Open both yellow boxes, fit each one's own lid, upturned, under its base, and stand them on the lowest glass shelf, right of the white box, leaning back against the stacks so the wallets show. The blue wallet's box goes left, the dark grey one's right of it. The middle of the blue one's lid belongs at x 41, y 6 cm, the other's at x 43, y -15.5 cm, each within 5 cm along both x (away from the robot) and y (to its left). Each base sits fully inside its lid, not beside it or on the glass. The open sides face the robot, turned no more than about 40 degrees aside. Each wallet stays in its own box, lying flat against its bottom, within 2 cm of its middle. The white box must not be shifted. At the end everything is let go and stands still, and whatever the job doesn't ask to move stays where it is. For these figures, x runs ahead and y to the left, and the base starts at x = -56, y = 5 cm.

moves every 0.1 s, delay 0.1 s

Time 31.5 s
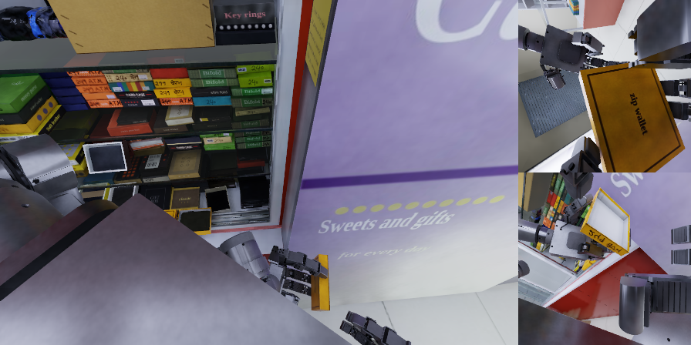C549 R552675277431493572507400496124e566629164 L538670303600495493504600494098e438624269 E534549

R478503494498504513500e493498496
R488502496499502507500e496499498
R496501499e499500499
hold
hold
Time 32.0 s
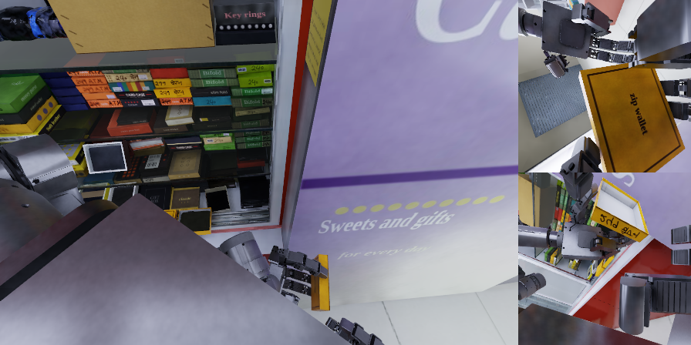C549 R546675275435486575519402498124e562628164 L538670303600495493504600494098e438624269 E534549

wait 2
R489501511499500501500e493501512
R469498532e478500534
R466494536499500501500e476498538
R483496518e489499519
R497500504
hold
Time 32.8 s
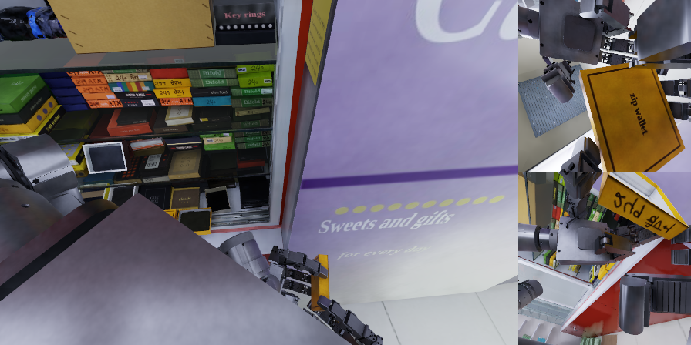C549 R535674286436485575522402499124e556628174 L538670303600495493504600494098e438624269 E534549

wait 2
R501500500500500500492
R500500500500500500492
R500501500500500500484
R500501500500500500484
R500500500500500500496
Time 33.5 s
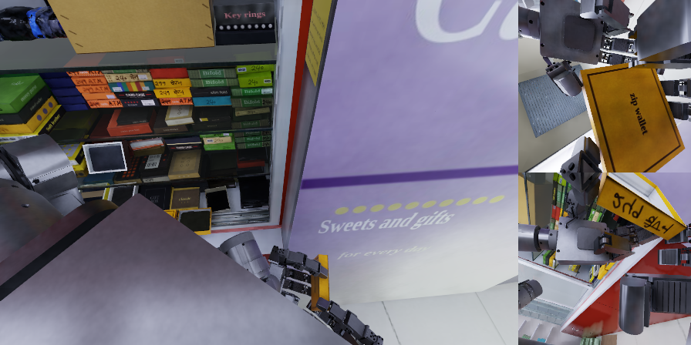C549 R535674286436485575522402499098e556628174 L538670303600495493504600494098e438624269 E534549

R500501500500500500492
R500501500500500500505
R500500500500500500506
hold
R500501500500500500506
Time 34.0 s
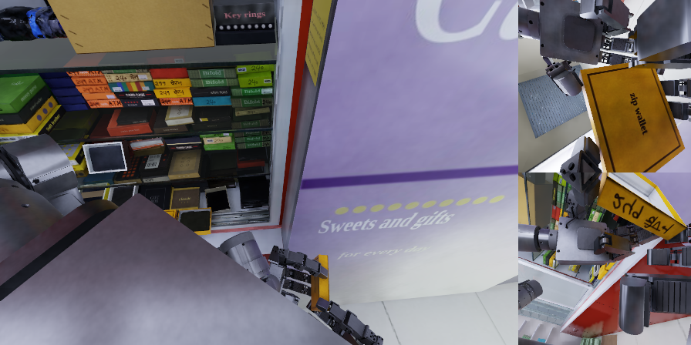C549 R535674286436485575522402499092e556628174 L538670303600496492504600494098e438624269 E534549

R500501500500500500506
R500501500500500500506
R500501500500500500506
R500501500500500500506
R500500500500500500506
R500500500500500500506
R500501500500500500505 L500501500500500500540
R500501500500500500505 L500501500500500500540
R500501500500500500507 L500501500500500500513
R500500500
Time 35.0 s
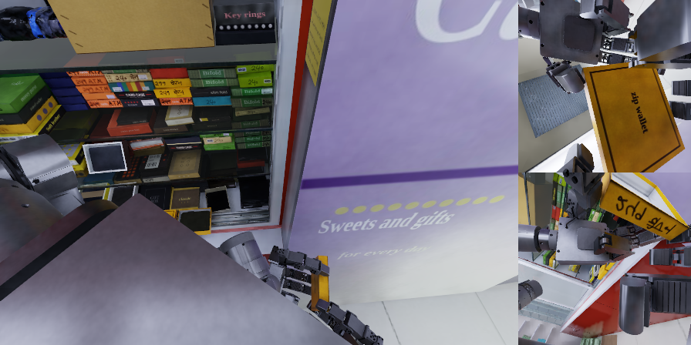C549 R535674286436485575522402499090e556628174 L538670303600495493504600494121e436624269 E534549

hold
R500501499500500500505
R500501500500500500506
R500500500500500500505
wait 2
R500501500500500500505
R500501500500500500505 L488501502e490503499
L464502504500499500500e468507499
L448499504e452508499
L458497501e461505500
